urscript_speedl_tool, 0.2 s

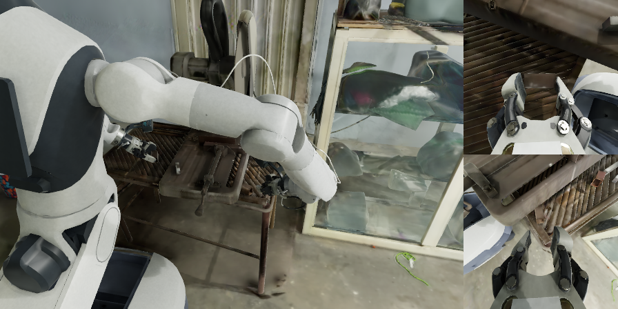R 103 674 827, -53 54 66, 78 0 63, 39. L -322 692 1045, 74 65 15, 21 0 -98, 60. Camera 749, 0 55 84, 100 1 0

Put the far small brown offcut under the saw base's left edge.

speedl(in_tool([0.000, 0.000, 0.000, 0.00, 0.00, 0.00]), a=5) # right
rq_move(174) # right
speedl(in_tool([-0.002, 0.097, 0.045, -0.52, 0.02, 0.43]), a=5) # left
rq_move(215) # left
